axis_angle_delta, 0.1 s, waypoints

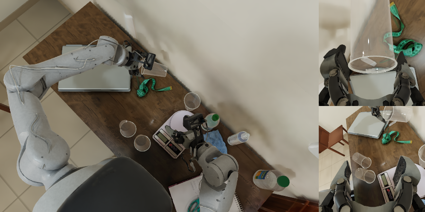R 376 70 279, 9 92 -38, 88 -25 -41, 84. L 491 363 134, 46 -37 -81, -84 -47 -27, 84. Camera 212 -5 1251, 17 17 -97, 70 -71 0

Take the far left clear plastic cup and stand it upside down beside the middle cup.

right position: 2.2 -0.2 1.6; rotation: -0.58 -0.77 0.27 0.7
left position: -1.6 -2.6 3.6; rotation: -0.84 -0.54 0.03 8.6; gripper: 6.8
